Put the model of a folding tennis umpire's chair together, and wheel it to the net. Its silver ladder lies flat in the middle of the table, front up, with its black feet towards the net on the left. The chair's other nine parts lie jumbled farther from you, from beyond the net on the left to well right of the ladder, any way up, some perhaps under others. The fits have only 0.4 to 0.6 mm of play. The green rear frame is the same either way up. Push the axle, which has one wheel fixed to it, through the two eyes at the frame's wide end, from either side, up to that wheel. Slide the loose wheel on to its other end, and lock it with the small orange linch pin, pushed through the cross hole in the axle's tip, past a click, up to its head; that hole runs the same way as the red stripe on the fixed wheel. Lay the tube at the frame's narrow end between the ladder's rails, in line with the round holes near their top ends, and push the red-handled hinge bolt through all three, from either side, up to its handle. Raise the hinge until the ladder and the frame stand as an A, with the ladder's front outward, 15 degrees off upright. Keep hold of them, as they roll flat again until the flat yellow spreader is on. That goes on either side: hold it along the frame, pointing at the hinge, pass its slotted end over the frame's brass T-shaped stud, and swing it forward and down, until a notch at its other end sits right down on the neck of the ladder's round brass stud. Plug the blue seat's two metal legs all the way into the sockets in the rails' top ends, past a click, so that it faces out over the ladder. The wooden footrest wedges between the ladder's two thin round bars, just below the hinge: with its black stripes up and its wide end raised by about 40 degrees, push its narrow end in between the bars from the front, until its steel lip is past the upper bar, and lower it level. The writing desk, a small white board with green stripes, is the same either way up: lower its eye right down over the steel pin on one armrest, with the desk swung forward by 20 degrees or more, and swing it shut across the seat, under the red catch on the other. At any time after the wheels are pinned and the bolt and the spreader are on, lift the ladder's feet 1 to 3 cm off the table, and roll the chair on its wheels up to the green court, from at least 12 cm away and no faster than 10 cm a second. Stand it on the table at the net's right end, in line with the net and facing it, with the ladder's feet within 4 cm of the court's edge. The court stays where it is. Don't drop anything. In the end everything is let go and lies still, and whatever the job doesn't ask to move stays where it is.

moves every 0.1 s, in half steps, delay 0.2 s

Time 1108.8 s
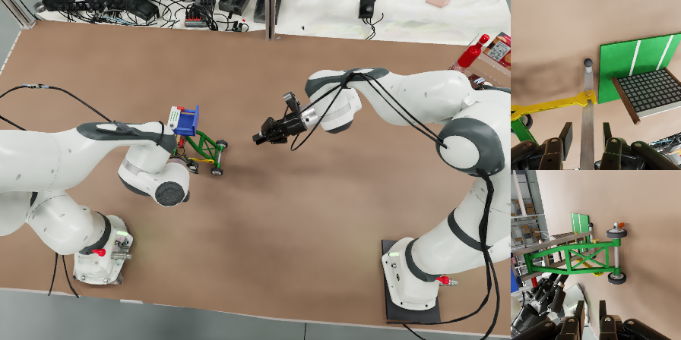C567 R502751386413545481548587490018e614640333 L435759377485575565405471511037e371624301

hold
hold
hold
hold
hold
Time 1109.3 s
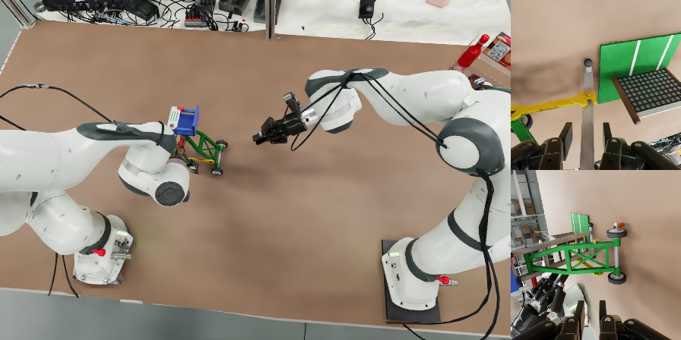C567 R502751386413545481548587490018e614640333 L435759377485575565405471511037e371624301

hold
hold
hold
hold
hold
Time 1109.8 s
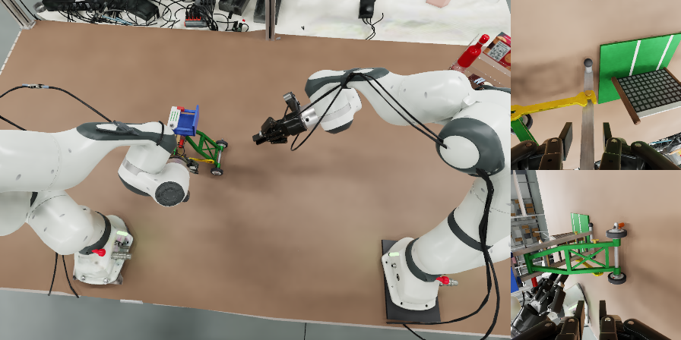C567 R502751386413545481548587490018e614640333 L435759377485575565405471511037e371624301

done
